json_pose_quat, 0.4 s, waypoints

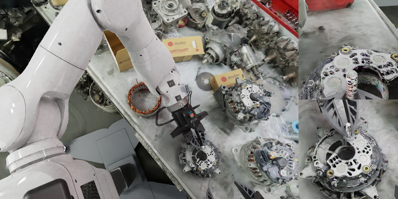R 345 -139 171, 13 63 -76, 98 -20 0, 79. L 373 -6 68, 13 -91 -40, -99 -15 0, 16. Camera 193 39 762, 12 26 -96, 91 -42 0
{"right": {"position": [0.345, -0.139, 0.171], "rotation": [0.217, -0.729, -0.592, -0.265], "gripper": 0.079}, "left": {"position": [0.373, -0.006, 0.068], "rotation": [0.359, 0.634, -0.545, 0.415], "gripper": 0.016}}

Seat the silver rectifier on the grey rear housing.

{"right": {"rotation": [0.218, -0.729, -0.592, -0.266], "gripper": 0.080}, "left": {"position": [0.372, -0.003, 0.073], "gripper": 0.019}}
